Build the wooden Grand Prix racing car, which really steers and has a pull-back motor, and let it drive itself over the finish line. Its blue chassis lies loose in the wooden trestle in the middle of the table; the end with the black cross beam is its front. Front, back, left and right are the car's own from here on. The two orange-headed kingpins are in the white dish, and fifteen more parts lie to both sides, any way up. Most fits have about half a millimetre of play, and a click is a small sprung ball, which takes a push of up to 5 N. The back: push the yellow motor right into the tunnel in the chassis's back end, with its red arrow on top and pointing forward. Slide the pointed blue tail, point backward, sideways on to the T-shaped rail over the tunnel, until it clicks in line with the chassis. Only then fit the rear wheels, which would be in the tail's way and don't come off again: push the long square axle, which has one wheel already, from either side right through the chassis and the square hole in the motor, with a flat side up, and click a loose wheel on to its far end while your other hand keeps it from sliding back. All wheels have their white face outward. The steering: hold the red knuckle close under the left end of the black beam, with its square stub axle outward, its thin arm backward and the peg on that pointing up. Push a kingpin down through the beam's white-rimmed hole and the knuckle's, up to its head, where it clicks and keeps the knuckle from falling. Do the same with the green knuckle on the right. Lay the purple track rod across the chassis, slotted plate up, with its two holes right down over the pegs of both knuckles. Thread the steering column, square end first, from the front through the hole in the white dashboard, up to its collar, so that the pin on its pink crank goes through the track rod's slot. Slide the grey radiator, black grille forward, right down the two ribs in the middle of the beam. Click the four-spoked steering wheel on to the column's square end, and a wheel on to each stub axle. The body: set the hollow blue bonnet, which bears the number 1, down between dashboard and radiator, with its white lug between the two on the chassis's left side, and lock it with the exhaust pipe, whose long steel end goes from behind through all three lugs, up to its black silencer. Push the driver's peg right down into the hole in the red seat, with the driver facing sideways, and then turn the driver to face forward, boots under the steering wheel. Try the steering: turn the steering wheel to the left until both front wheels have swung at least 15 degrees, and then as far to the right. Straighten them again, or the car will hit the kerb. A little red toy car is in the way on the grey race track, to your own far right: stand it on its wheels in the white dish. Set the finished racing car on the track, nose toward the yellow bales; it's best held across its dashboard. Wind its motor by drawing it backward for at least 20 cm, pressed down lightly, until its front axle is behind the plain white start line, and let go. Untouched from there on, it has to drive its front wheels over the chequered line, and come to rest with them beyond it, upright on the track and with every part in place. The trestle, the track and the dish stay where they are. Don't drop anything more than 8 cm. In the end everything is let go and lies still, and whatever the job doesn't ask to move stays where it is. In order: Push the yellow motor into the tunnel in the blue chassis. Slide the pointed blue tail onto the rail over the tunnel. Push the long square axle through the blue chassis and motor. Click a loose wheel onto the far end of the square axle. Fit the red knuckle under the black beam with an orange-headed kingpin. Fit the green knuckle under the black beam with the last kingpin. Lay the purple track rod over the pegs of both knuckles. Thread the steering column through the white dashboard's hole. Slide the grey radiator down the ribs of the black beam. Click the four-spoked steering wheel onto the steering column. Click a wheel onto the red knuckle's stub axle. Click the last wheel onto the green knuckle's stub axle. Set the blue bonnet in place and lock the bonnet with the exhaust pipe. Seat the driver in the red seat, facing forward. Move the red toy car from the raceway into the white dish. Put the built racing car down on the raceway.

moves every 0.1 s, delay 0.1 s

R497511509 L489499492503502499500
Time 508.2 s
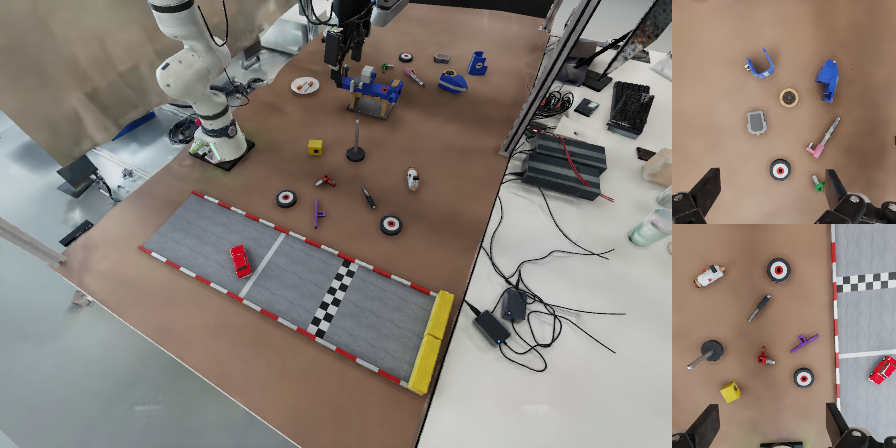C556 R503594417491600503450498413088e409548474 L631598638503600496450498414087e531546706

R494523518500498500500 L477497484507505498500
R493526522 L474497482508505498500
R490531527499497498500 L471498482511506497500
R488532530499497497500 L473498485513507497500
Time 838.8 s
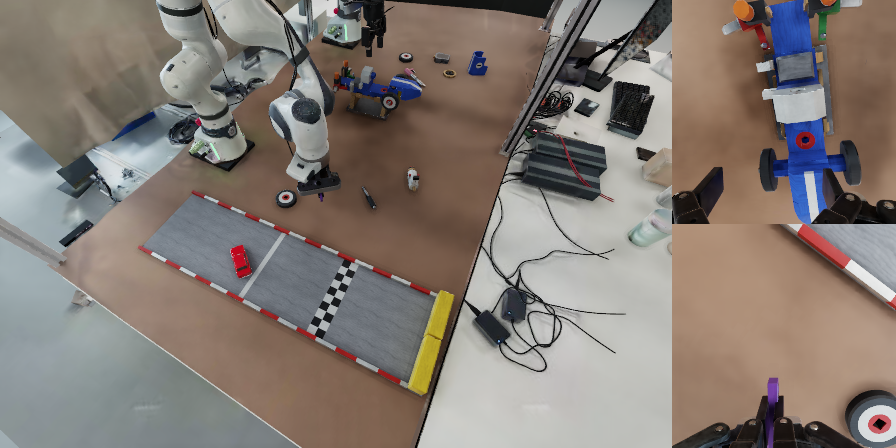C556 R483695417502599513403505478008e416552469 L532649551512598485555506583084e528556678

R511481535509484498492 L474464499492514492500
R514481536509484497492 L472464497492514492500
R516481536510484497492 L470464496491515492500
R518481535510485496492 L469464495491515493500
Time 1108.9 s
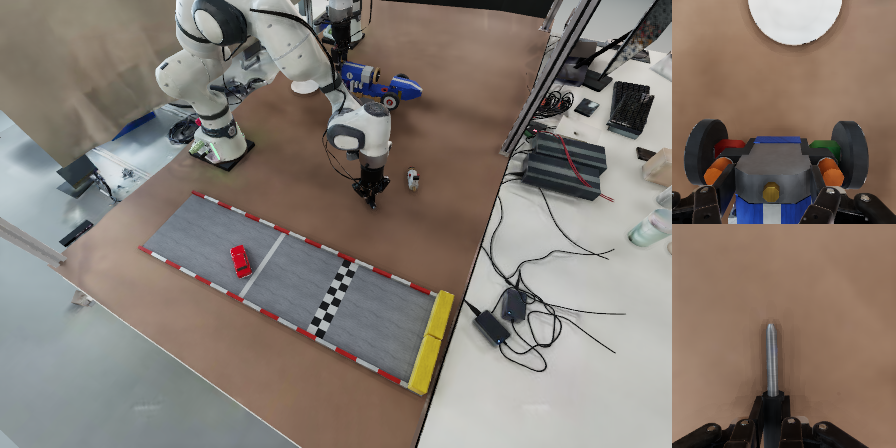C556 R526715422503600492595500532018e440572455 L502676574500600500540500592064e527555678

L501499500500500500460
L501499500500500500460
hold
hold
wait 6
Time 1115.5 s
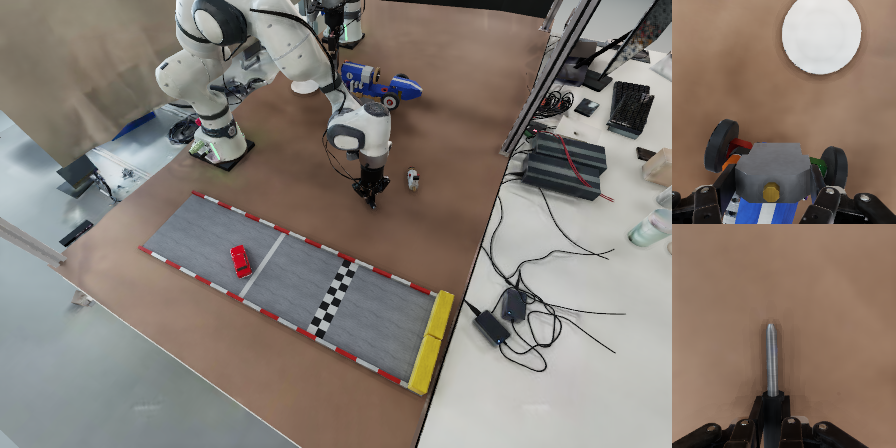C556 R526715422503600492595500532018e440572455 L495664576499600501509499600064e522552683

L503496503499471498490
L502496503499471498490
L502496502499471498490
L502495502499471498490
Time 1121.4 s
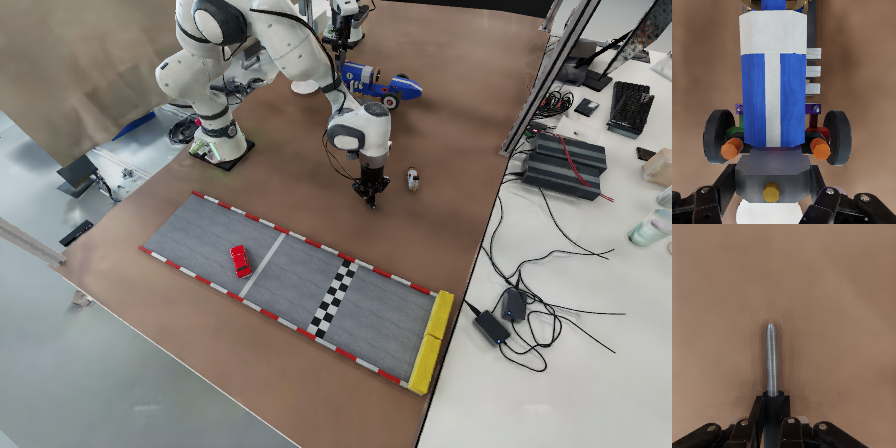C556 R526715422503600492595500532018e440572455 L502665573499600500460500408064e518552683

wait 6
L501501500
L502502500500500501490
L502503500
L502504500500501502490
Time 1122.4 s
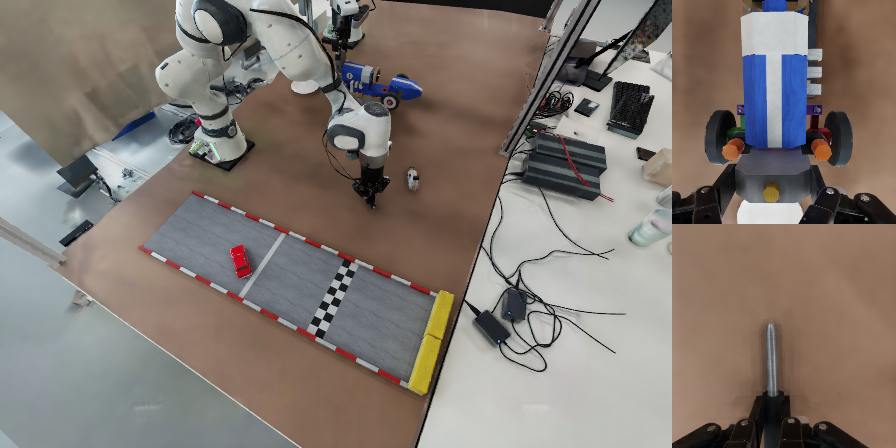C556 R526715422503600492595500532018e440572455 L502665573499600500460500408064e519552683

L502505500
L501506500500502503490
L500506500500502503490
L500506500500502503490
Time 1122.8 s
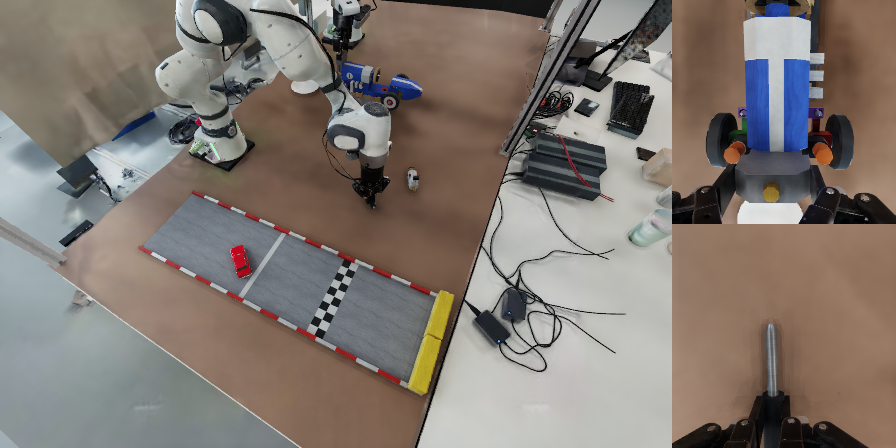C556 R526715422503600492595500532018e440572455 L503665574499600501460500408064e519552683

L499506499500502503490
L499506499500502503490
L499506499500501503490
L499506499
L499505499
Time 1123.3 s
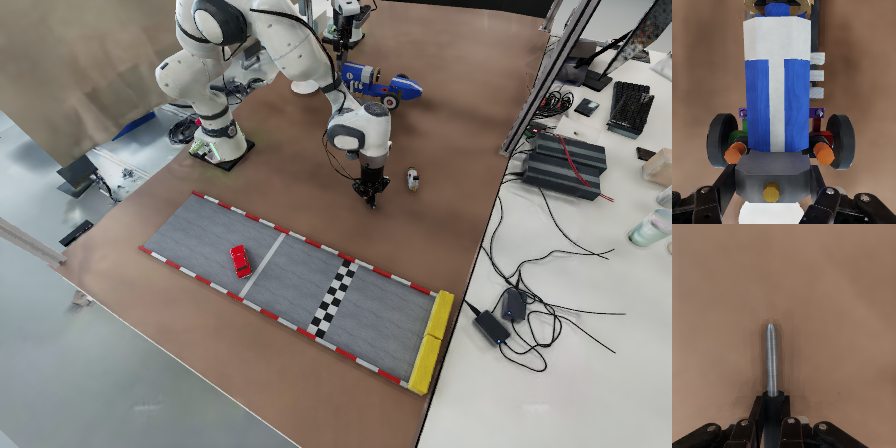C556 R526715422503600492595500532018e440572455 L503665574498600501460500408064e519552683

L498504498
L498503497
L498502497
L498501497
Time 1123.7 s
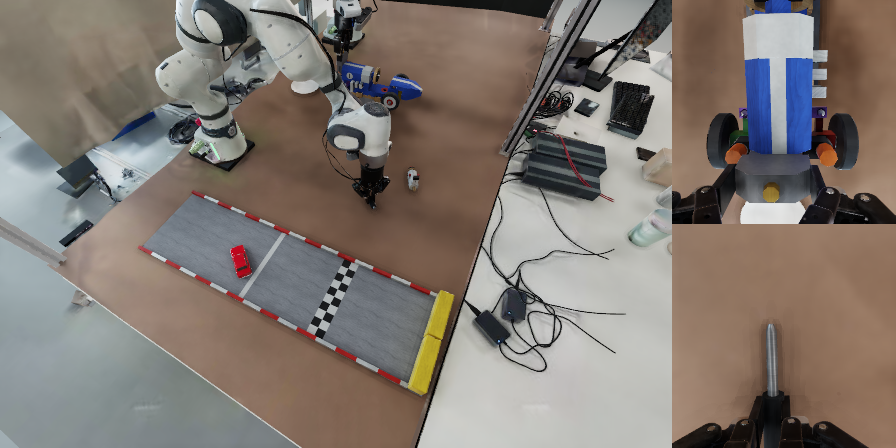C556 R526715422503600492595500532018e440572455 L503666574496600501459500409064e520552683

L498500498
hold
hold
hold
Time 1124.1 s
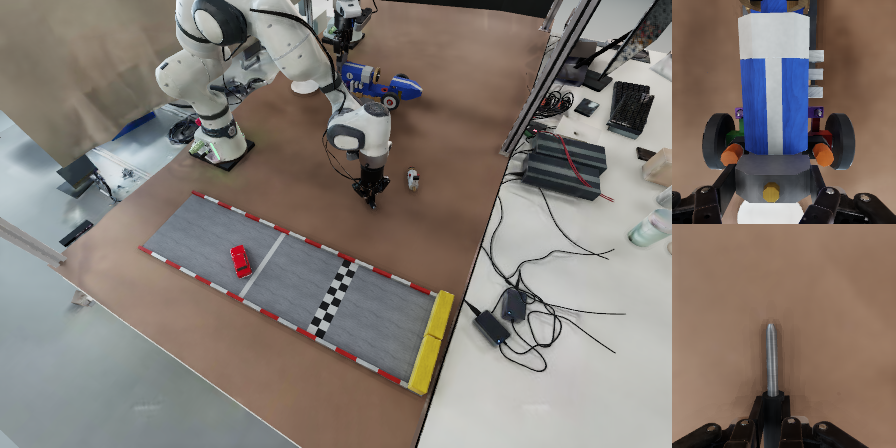C556 R526715422503600492595500532018e440572455 L503667573496600500459499409064e520552682

hold
L499501500
L499503500
L499506501
L499509501
L500509500501499500490
L501510500
L500512500503500499490
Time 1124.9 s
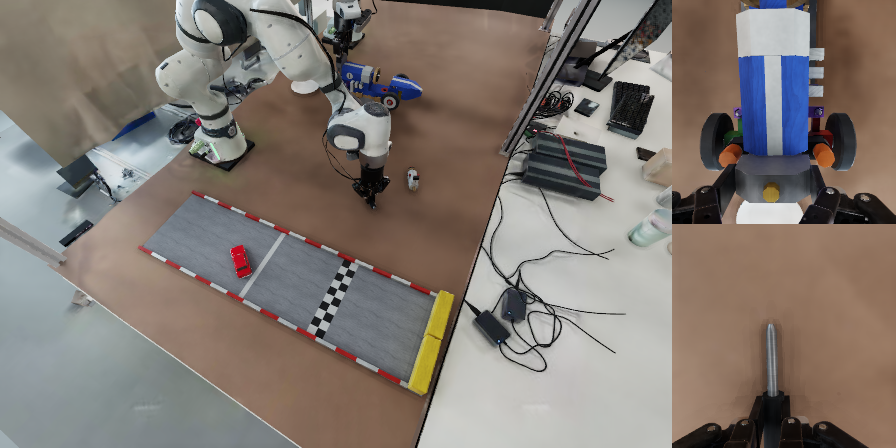C556 R526715422503600492595500532018e440572455 L503668573496600500460499409064e520552682

L499511500503500498490
L499512501502500497490
L499515501501500497490
L499516501501500497490
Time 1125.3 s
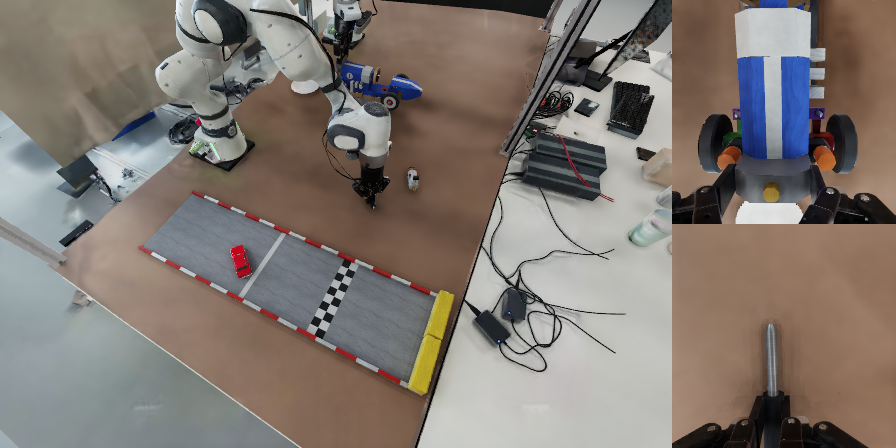C556 R526715422503600492595500532018e440572455 L503669573496600500459499409064e520553681

L499519501500500498490
L499518501499499498490
L500515501
L500513501499499499490
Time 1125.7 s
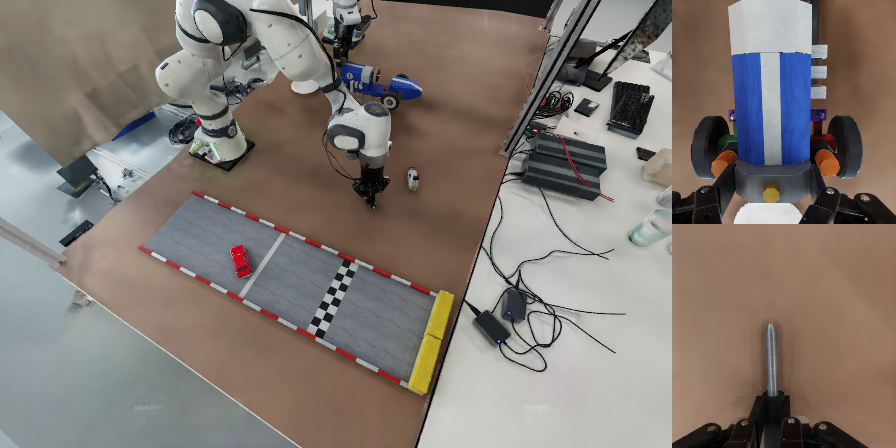C556 R526715422503600492595500532018e440572455 L502673573495600500459498409064e520553680

L500512501501500500490
L500512501
L500514502502500499490
L500514503503500499490
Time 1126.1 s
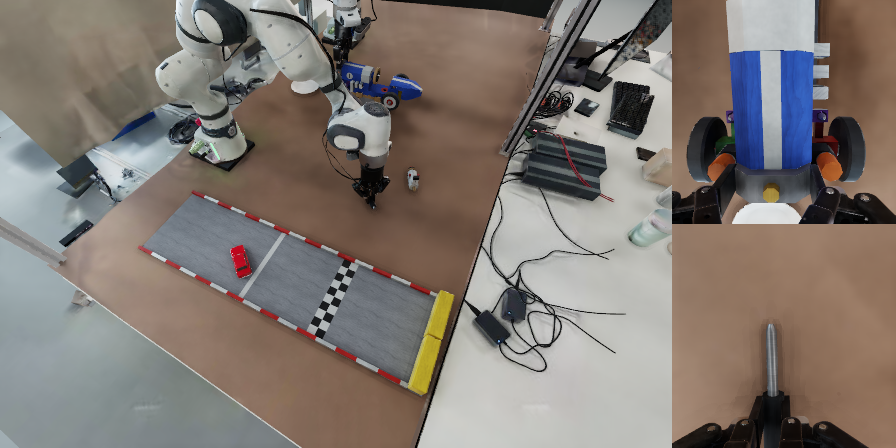C556 R526715422503600492595500532018e440572455 L502675573495600500460498409064e521554680

L500511503503500498490
L500508503502500498490
L500508503502500498490
L500508503502500498490
L500508503502500498490
L500508503502500498490
L500508503502500498490
L500508503502500498490
L500504502501500499490
L499500500500500500490
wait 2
R500485501501502500490 L499500500500500500514
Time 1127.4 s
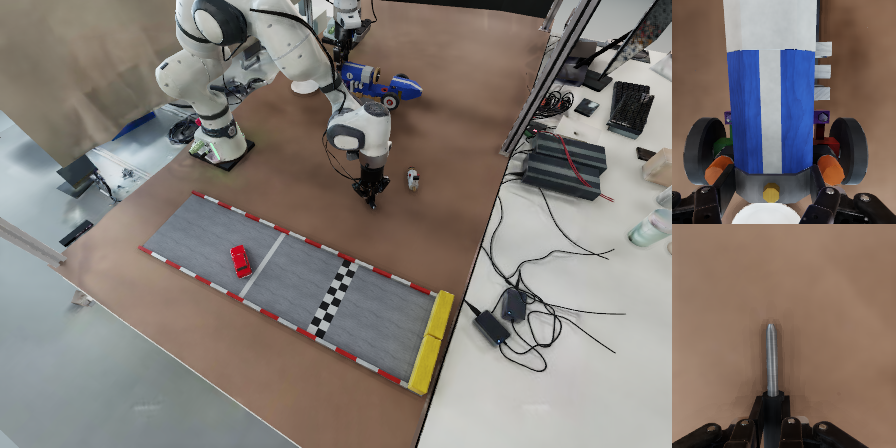C556 R526715422503600492595500532018e439572455 L502676573495600500460498408064e521554679

R501470502501504500490 L499500500500500500509
R501465503501504500490 L499500500500500500509
R502460509503511500490
R501460515506518501490
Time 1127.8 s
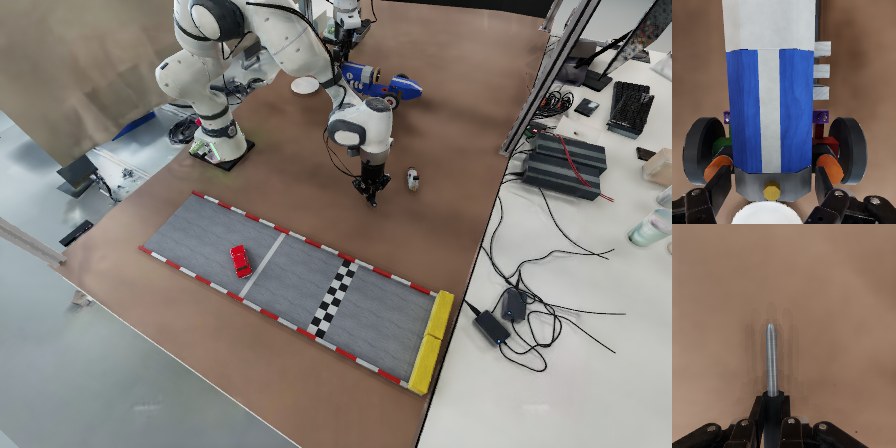C556 R526709422502600492596501528018e438569457 L502676573494600500460497409073e521554679

R501466518507523501490 L502486501
R502472517507524501490 L503471501
R503480512505519501490 L504467501
R504483512506520501490 L504460502502506499483
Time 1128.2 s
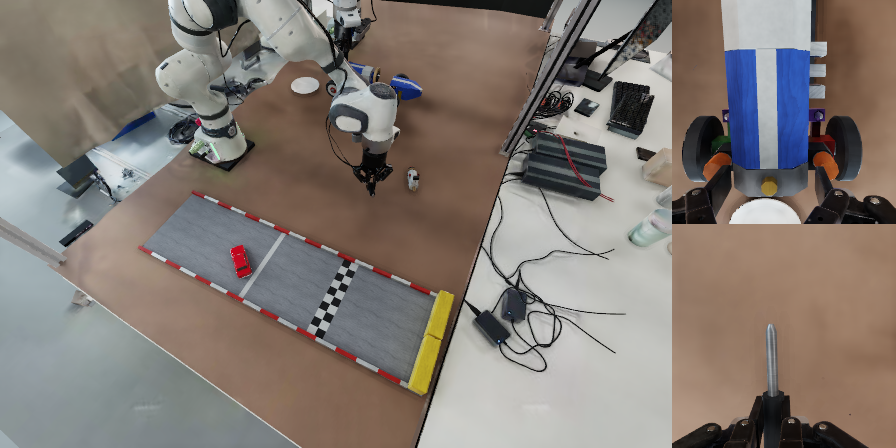C556 R525701427499600497600501508018e435566459 L502672572494600498460496408073e521553680

R506484513506523502490 L503458503503512499483
R508483515507526502490 L501464502504519499485
R510481516507527503490 L499471500505523499495
R511481518507527503490 L498480497506525500500
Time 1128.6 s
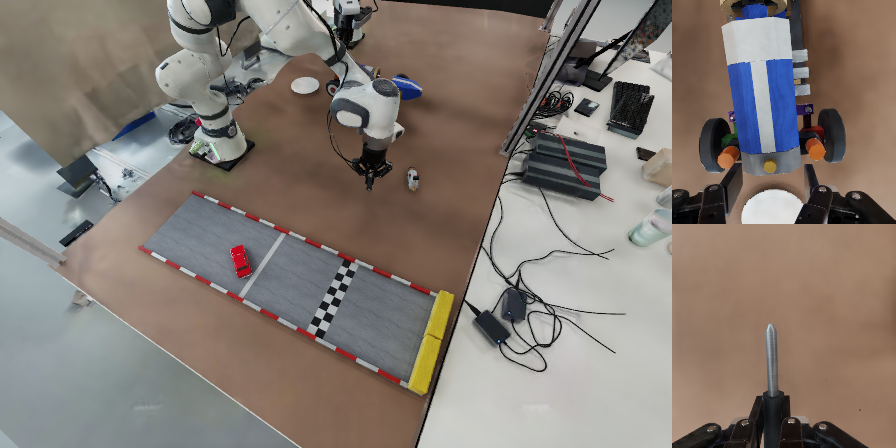C556 R525698431496600504599504484018e434564461 L502662572495600499447497415055e519552683

R511482518507527504490 L497486494506526500500
R511482518507527504490 L497492490506527500500
R511483517507527504490 L498496487506527499500
R511483517507527505490 L498500485506527499500
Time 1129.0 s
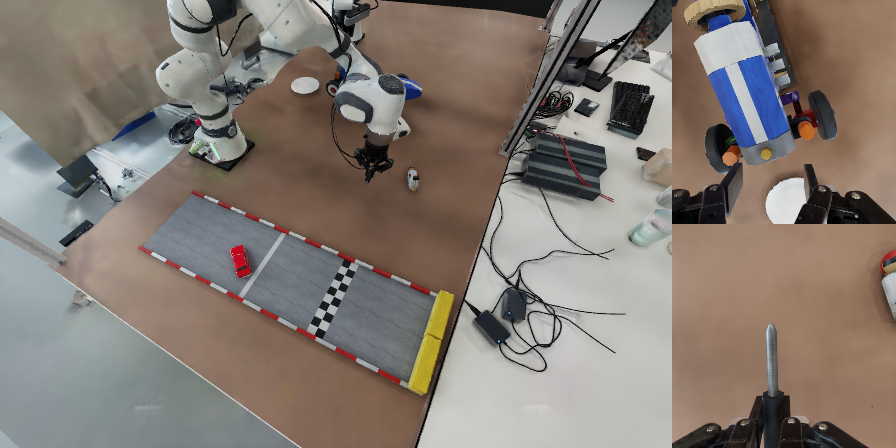C556 R525694437493599512591511459018e434564462 L500659571495600503427499432055e520553681

R510484517507527505490 L498502484507527498500
R511484517506527506490 L498503484507527498500
R511485517506527506490 L497504483507527498500
R511485517506527507490 L497506483507527499500
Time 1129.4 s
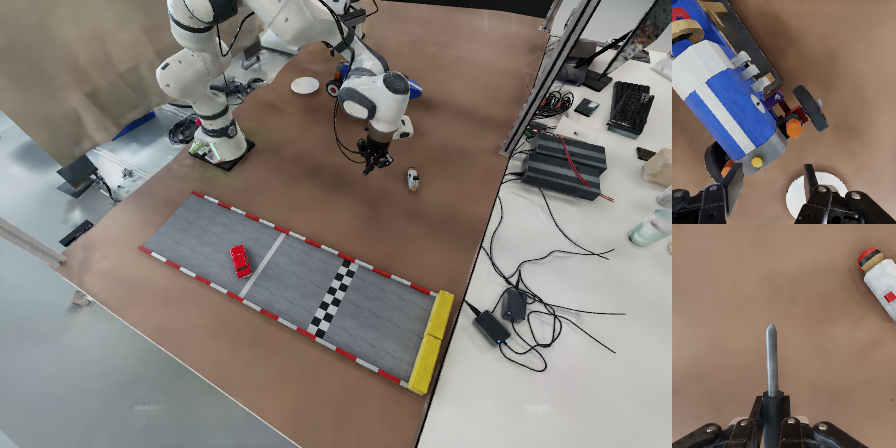C556 R526691443491598520576519438018e434564462 L498659567497600508412501453055e522556675

R510485517506527507490 L497507484507527499500
R510486516506527508490 L498508485507527499500
R510486516506527508490 L499509485507527499500
R511487516506526508490 L500510486507527499500
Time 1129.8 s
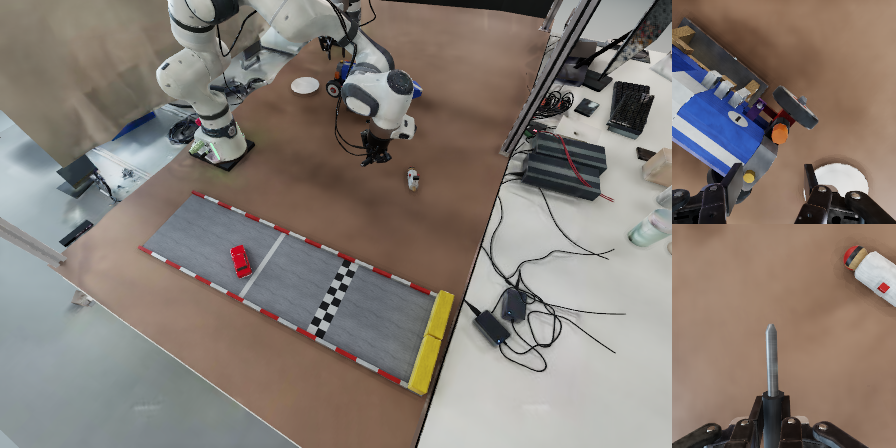C556 R526689449490595528555529422018e434564463 L496662564499599512402502478055e523561668

R511487517506526509490 L500511486507527499500
R511488517507526509490 L501512488507527499500
R511488517507526510490 L501513489507527499500
R511489516507526510490 L502513491507527499500
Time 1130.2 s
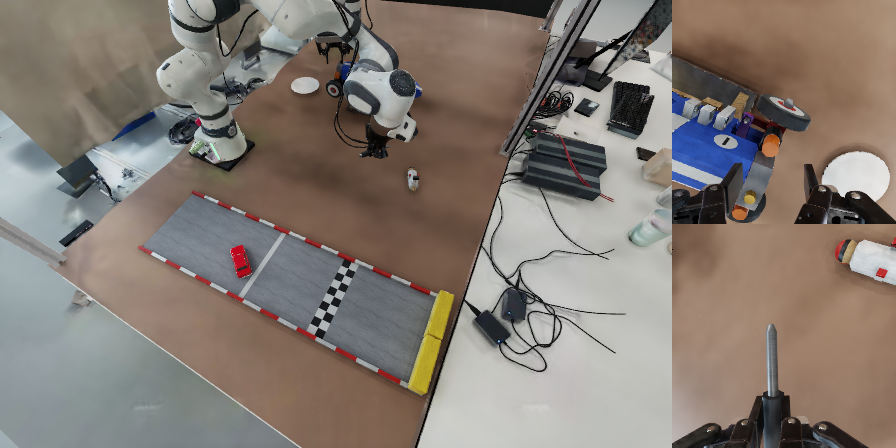C556 R526686455489592536531538413018e435564463 L495665561502599516400501505055e524566662

R511490516506525511490 L503514492507527498500
R512491516506525511490 L504514494508525498500
R512491517506525512490 L504515495508524498500
R513492517507525512490 L506519498506518498500
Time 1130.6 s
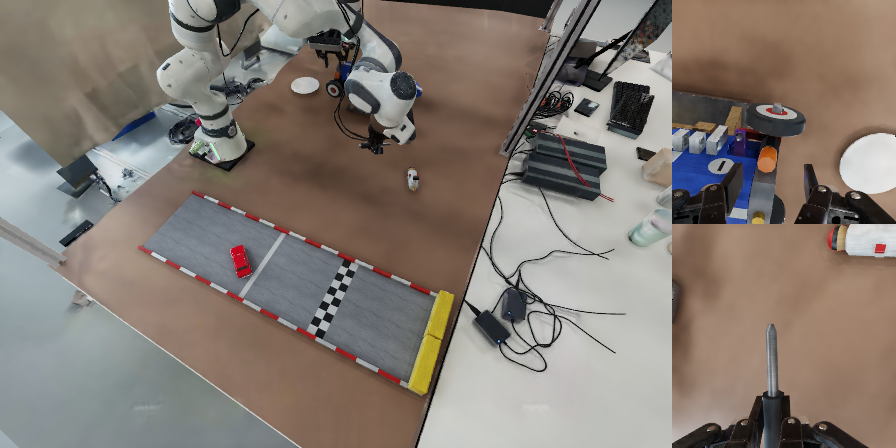C556 R527683461488589544504545411018e435564464 L494670560506598520405500531055e524571658

R512492517507525512490 L508524500505512498500
R513493517507524513490 L509518501504507498500
R512493517507524513490 L508511500503504498500
R512493517507524514490 L508504498501502497500
